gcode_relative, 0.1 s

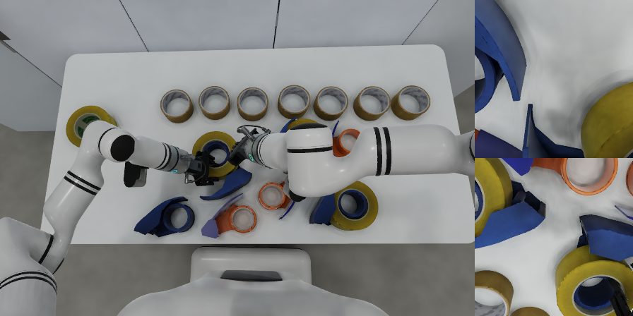R 352 46 179, 29 33 -90, -76 66 0, 0. L 316 114 64, 1 -45 -90, 100 0 1, 28. Camera 159 17 849, 24 4 -97, 1 -100 -4

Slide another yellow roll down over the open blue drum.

T2 G91 G1 X-0.3 Y0.1 Z0.0 A0.0 B0.3 C-0.1 S42.9
